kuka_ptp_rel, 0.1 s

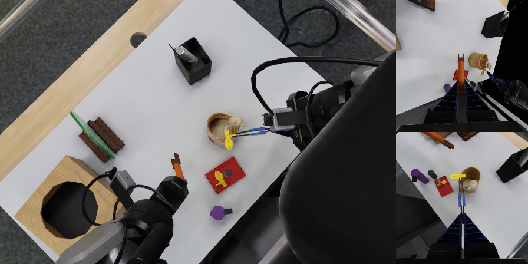R joints 6 -67 57 -128 -3 35 -65, 152 -171 106, 34 41 -84, 77 -64 0, 7. L joints -67 60 -110 -119 19 21 -34, 222 63 136, 13 -53 -84, 9 -84 54, 15. Camera 176 60 995, 11 -12 -99, -74 -68 0

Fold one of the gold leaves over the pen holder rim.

R: PTP_REL {A1 -0.09, A2 0.10, A3 0.05, A4 0.23, A5 -0.01, A6 -0.11, A7 -0.02}
R: GRIP(0.0)
L: PTP_REL {A1 -7.41, A2 -3.31, A3 -3.77, A4 1.71, A5 12.69, A6 -3.05, A7 0.03}
L: GRIP(0.0)
